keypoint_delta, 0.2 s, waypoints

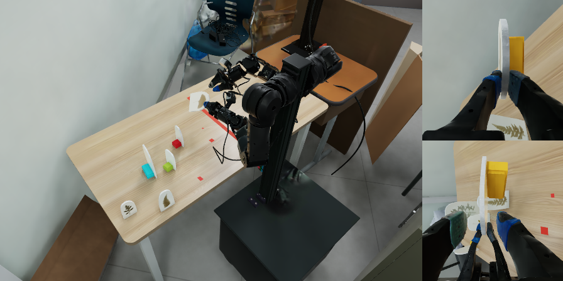R 4 816 1064, -83 55 -8, 49 79 37, 28. L -23 859 1005, -69 9 72, 49 79 37, 6. Camera 1048, 0 74 68, 100 0 0

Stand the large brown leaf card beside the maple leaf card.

R490506499498498496502505499 L500500500497495498503505502
